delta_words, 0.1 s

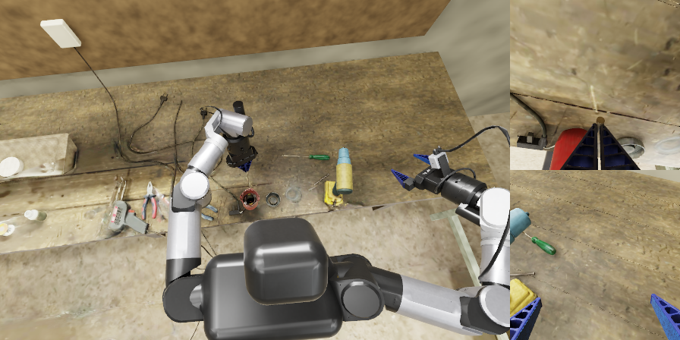R 521 856 318, -44 56 70, 84 -2 54, 103. L -48 1013 350, 12 97 -23, 89 0 45, 5. Camera 1083, -1 95 33, 100 1 0

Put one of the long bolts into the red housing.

L right 1 away 1 tipaway 1 cw 1 tipright 2 close 4
